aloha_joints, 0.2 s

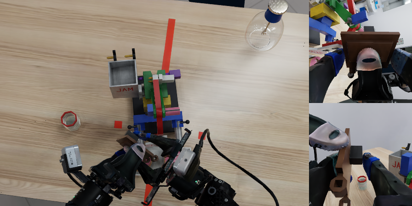R joints 0 36 -53 90 19 19 42, 204 36 230, 41 88 24, 91 -40 -11, 25. L joints 50 -11 15 125 -62 -11 7, 191 29 227, 85 -50 -17, -5 -39 92, 63. Camera 60 -25 895, 32 4 -95, 12 -99 0
[0.869, -0.194, 0.265, 2.181, -1.074, -0.196, 0.120, 0.69, -0.001, 0.625, -0.923, 1.579, 0.324, 0.326, 0.735, 0.27]

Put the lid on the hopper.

[0.868, -0.194, 0.265, 2.174, -1.071, -0.208, 0.113, 0.88, -0.001, 0.624, -0.923, 1.579, 0.324, 0.326, 0.735, 0.12]
